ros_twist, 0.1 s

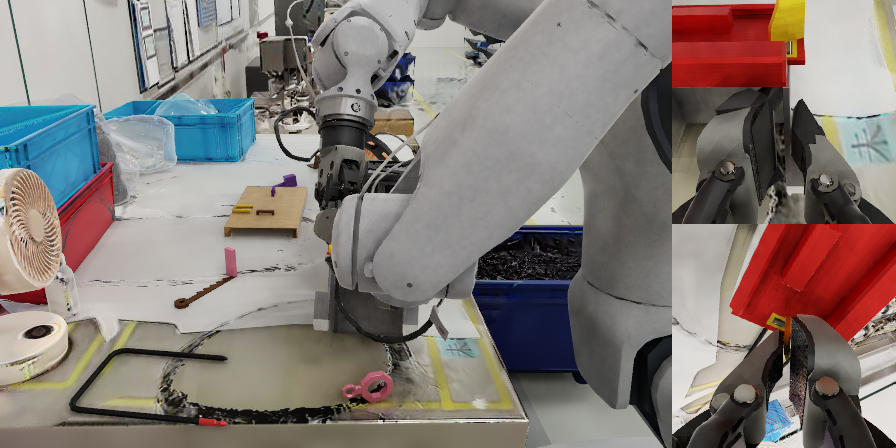R 436 133 111, 8 55 -83, -35 80 49, 3. L 356 194 80, -12 -81 -57, -99 15 0, 3. Camera 447 791 400, -2 -93 -38, -100 2 0

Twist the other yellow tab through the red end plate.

right_twist: {linear: {x: -0.001, y: 0.004, z: -0.001}, angular: {x: 0.00, y: 0.00, z: 0.00}}
right_gripper: {position: 0.015}
left_twist: {linear: {x: 0.000, y: -0.002, z: 0.004}, angular: {x: 0.00, y: 0.00, z: 0.00}}
left_gripper: {position: 0.000}
